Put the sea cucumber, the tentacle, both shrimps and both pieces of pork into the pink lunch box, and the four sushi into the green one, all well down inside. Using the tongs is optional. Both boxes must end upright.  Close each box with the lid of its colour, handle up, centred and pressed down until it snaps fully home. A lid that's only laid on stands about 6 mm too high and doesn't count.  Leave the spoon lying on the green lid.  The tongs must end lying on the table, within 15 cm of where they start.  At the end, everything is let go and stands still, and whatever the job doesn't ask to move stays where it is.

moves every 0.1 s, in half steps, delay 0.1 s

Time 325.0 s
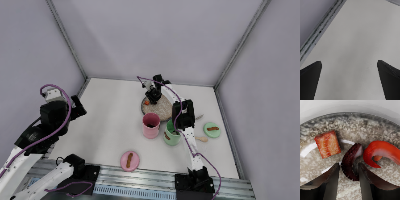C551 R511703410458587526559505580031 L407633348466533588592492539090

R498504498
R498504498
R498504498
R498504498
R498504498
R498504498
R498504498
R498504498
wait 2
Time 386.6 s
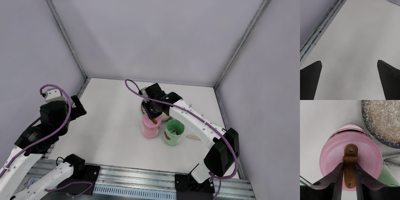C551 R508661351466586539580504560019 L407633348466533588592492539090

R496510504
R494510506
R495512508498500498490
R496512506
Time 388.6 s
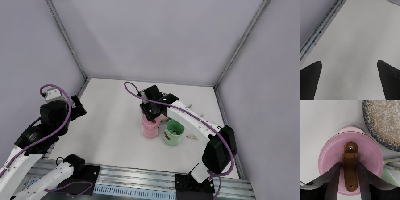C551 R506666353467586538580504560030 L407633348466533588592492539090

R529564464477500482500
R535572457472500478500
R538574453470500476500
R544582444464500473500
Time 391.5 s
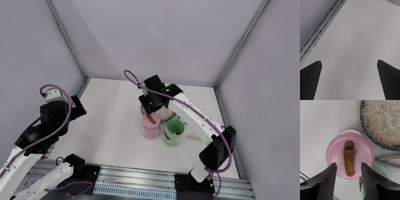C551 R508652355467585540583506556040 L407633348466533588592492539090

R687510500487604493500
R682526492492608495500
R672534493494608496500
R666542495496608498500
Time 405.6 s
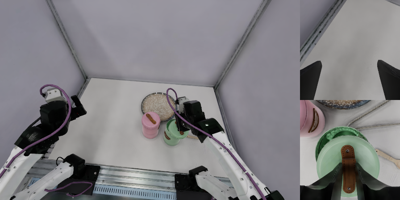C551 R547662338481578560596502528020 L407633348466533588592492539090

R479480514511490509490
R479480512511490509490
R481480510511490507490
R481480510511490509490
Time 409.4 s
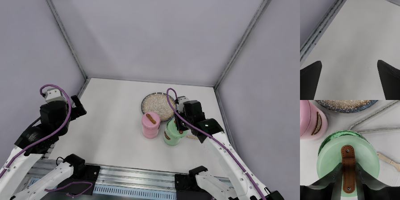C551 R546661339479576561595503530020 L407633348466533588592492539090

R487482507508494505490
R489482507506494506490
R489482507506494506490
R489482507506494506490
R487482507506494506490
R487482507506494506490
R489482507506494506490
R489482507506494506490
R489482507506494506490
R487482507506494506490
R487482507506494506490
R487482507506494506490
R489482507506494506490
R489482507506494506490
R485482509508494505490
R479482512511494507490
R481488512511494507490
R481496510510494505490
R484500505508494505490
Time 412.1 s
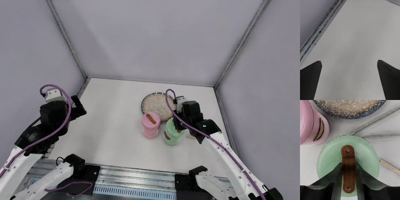C551 R544663342477574564595503531020 L407633348466533588592492539090

R490512503
R494512494496496500490
R495518490492496499490
R495522486490496499490
R497526484488496497490
R498528480486496497490
R500534476484496497490
R500534474484496497490
R502538472482496495490
R502536472482496495490
R502536472482496495490
R502534472484496495490
R502534472484496495490
R502534472484496495490
R502536472484496495490
R502536472484496495490
R500500500500500500490
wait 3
R502514496496500498514
R503522492494500498510
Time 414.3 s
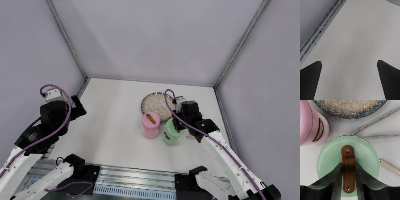C551 R543664342477574563595504531020 L407633348466533588592492539090

R506538479488500495509
R508546473483500493500
R513558461475500492500
R516566451469500488500
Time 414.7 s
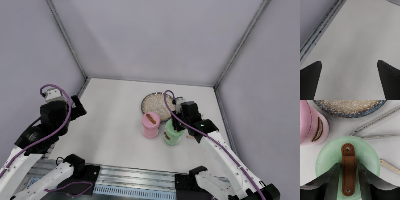C551 R543666342477574563595504531030 L407633348466533588592492539090

R521574438463500487500
R523578432459500485500
R528588422453500484500
R531596411446500482500
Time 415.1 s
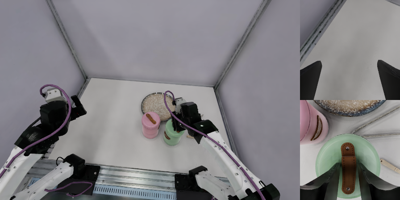C551 R544667342477575562595503531030 L407633348466533588592492539090

R534606399440498479500
R539614387434498477500
R542622374428498476500
R548626364424500474500
R551634352415500470500
R556640339409500469500
R556640339411498469500
R556640339411498469500
R556640339411498469500
R556640339411500469500
R556640339411500469500
R556640339411500469500
R556640339411500469500
R556638339411498469500
R534578399444500480506
R515518459477500492506
R508500479488500495505
R504486496496500498500
R504476500
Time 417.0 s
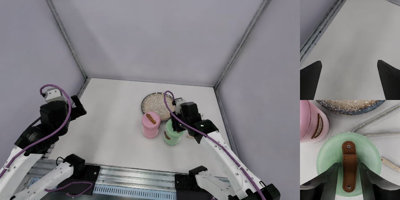C551 R544667341477576561595504532035 L407633348466533588592492539090

R502464500
R508432503498506500500
R511404507498510502500
R541398515498538504500
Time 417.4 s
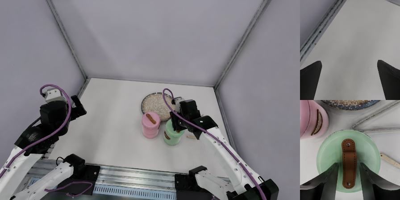C551 R544664341478580557595504531035 L407633348466533588592492539090

R571416515494564506500
R599460506486588505500
R606484500485598507500
R602496496489602509500
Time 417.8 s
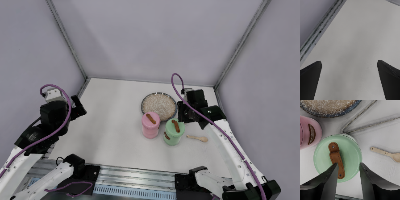C551 R553654342492581558600506505035 L407633348466533588592492539090

R600500498493604509500
R596508499497604508500
R592516499497606508500
R586536495497606510500
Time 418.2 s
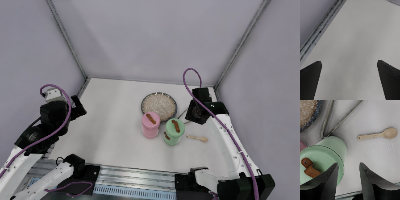C551 R566658340516586549591507458035 L407633348466533588592492539090

R581552490495606508500
R573574484493604511500
R566594477489604511500
R558604473489604511500
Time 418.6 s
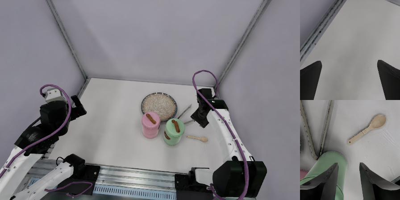C551 R575667337531590531560507420035 L407633348466533588592492539090

R552604478493606511500
R545594484498600506500
R541584491504594504500
R534566495506580500500
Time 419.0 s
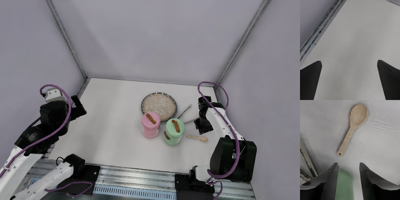C551 R579685332533594506517500401035 L407633348466533588592492539090

R530554496508570497500
R524538500506552498500
R520526498506540498500
R514512499504526498500
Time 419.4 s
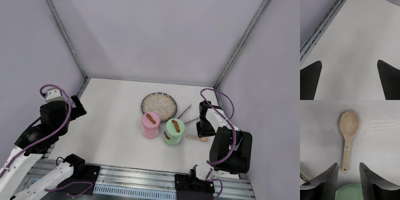C551 R581694331533594496487501401035 L407633348466533588592492539090

R510504497504516498500
R508500495502510498500
R506500494500508498500
R506498494498508498500
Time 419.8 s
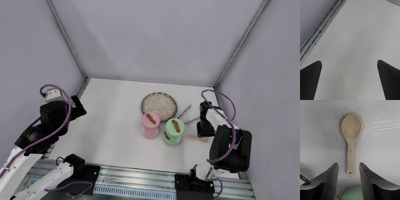C551 R582695333533594497481503402035 L407633348466533588592492539090

R505498492498506498500
R505498492498506498500
R505498492498506498500
R505498492498506498500
R505498492
R505498492
R505498492
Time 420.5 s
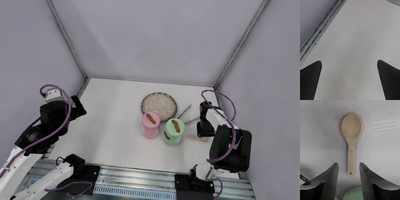C551 R582695333533594497479504402035 L407633348466533588592492539090

R505498492
R505498492
R503498492
R504498494
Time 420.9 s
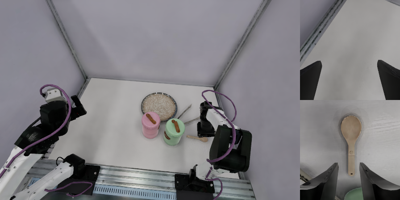C551 R582695333533594496477504403035 L407633348466533588592492539090

R502498496
R502498496
R502498498
R502498498
R502498498
R502498498
R502498498
R502498498
hold
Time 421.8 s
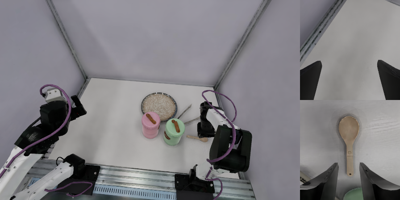C551 R582695332533594495477503403035 L407633348466533588592492539090

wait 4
R500508502
R500518502500498500500
R498536500500496500500
R498552500
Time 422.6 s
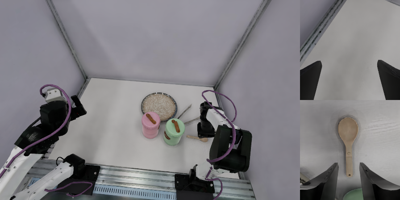C551 R582696331533594494477503403035 L407633348466533588592492539090

R498560504
R501558510
R503546516508496499500
R503536516508496499500
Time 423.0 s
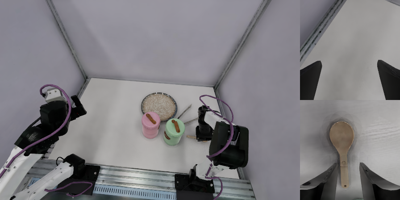C551 R582704329533594492477500403035 L407633348466533588592492539090

R503520516508496499500
R501512514506496500500
R501508510
R498508506
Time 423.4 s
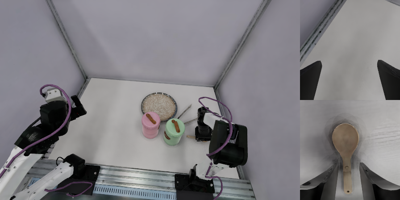C551 R582706331534594495477503403035 L407633348466533588592492539090

R498508504
R498508502
R500508502
R500508502
R500508502
R498508502
R498508502
R498506500
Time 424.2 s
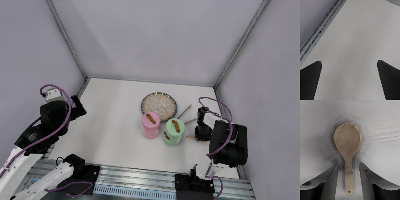C551 R582707331534594495477503403035 L407633348466533588592492539090

R498506500
R498506500
R498504502
R500504502
R500504502
R500504502
R498504502
R498504502
R498504500
hold
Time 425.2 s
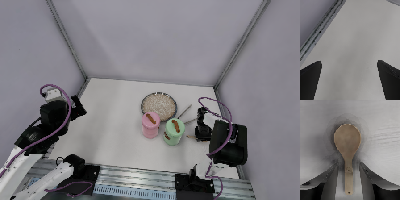C551 R582707331534594496478503403035 L407633348466533588592492539090

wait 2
R498506500
R498510502
R498512500
R498514500
R500500500
